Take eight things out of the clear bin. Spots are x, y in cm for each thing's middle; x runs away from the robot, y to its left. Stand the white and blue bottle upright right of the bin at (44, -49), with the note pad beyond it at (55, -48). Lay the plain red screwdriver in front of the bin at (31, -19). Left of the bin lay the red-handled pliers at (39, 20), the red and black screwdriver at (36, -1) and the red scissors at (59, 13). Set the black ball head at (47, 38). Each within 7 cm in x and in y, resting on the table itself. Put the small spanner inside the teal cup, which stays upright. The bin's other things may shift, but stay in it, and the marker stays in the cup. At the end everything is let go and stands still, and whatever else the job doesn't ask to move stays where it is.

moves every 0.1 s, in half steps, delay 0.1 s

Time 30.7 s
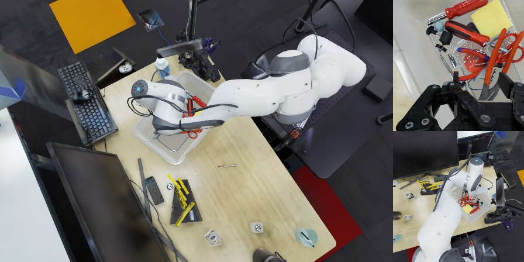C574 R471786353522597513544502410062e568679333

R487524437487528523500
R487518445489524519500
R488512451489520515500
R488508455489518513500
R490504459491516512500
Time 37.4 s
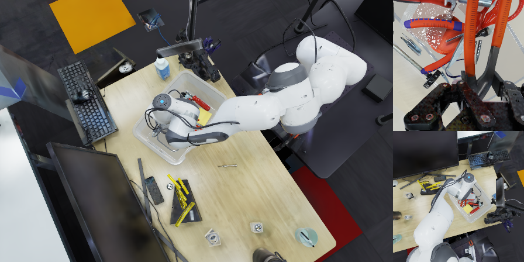C574 R466804339499600501522501403041e572683327

R520324493
R520358495500504496490
R518392497500504496490
R512432501502504496490
R508458504504504496490
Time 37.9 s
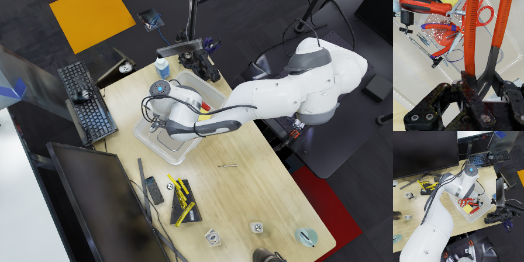C574 R469779337499600498523498403041e580670330

R502472506506504496490
R500474506506502498490
R496470504506502498490
R494470502
R494470500
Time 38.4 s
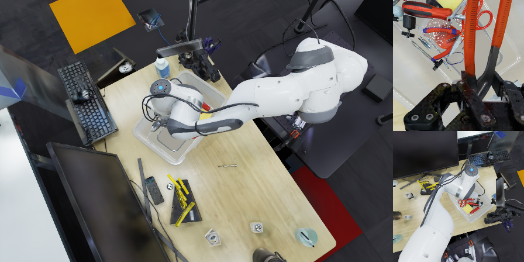C574 R470779338500600500522500403041e580668331

R492474496
R494482496
R496492498
hold
R498504502
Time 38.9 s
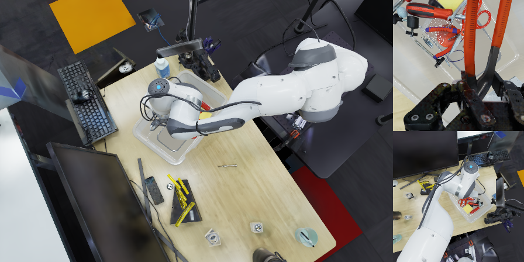C574 R469775337500600501522501402041e581667331

R498506502
R498506502
R498506502
R498506502
R498506502
R498506502
R498506502
R498504502
R498504502
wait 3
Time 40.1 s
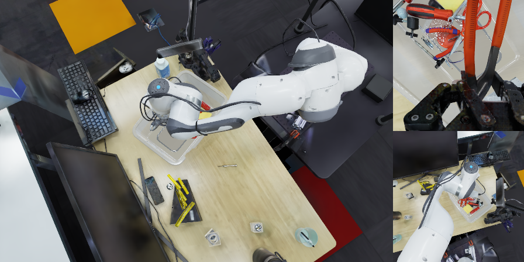C574 R469776337501600501521500402041e582667331

hold
R496498498
R506494492
R519490485498502502490
R542484470498504502490
R564474457498508504490
R585468450498508504490
R601464447496510504490
R609466449494510504490
R610470453494510502490
